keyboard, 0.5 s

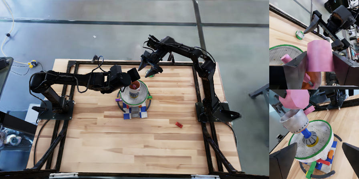R 56 826 495, -67 39 -63, -47 42 77, 79. L -6 757 430, 57 54 62, 69 -73 0, 40. Camera 1024, 1 91 42, 100 -1 0

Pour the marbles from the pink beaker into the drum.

L> r1 s5 i10 l1 x40
